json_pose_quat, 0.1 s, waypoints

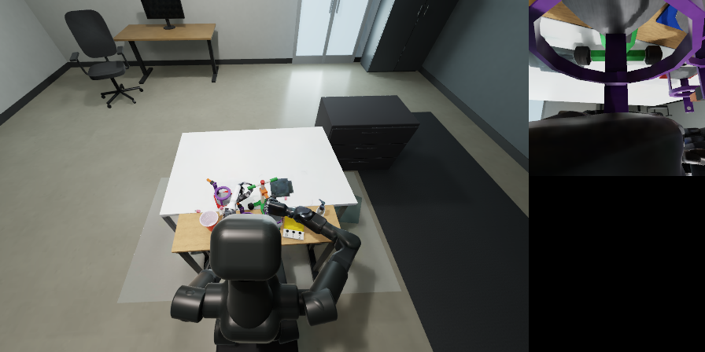R 518 -47 155, 73 34 -59, -41 91 1, 20, tips -54 94 165, -58 134 178, -50 91 113, -69 94 108, -86 95 101. L 567 49 223, 40 -90 -18, 83 27 49, 20, tips -5 119 151, -4 163 160, 16 107 102, 27 112 103, 43 113 105. Camera -95 -35 1141, 63 1 -78, 2 -100 0
{"right": {"position": [0.518, -0.047, 0.155], "rotation": [0.441, -0.187, 0.872, 0.099], "gripper": 0.020, "thumb": [-0.054, 0.094, 0.165], "index": [-0.058, 0.134, 0.178], "middle": [-0.050, 0.091, 0.113], "ring": [-0.069, 0.094, 0.108], "little": [-0.086, 0.095, 0.101]}, "left": {"position": [0.567, 0.049, 0.223], "rotation": [0.607, 0.571, 0.515, -0.201], "gripper": 0.020, "thumb": [-0.005, 0.119, 0.151], "index": [-0.004, 0.163, 0.160], "middle": [0.016, 0.107, 0.102], "ring": [0.027, 0.112, 0.103], "little": [0.043, 0.113, 0.105]}}

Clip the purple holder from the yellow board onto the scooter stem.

{"right": {"position": [0.524, -0.042, 0.154], "rotation": [0.445, -0.189, 0.870, 0.096], "gripper": 0.000}, "left": {"rotation": [0.609, 0.568, 0.514, -0.203], "gripper": 0.000}}
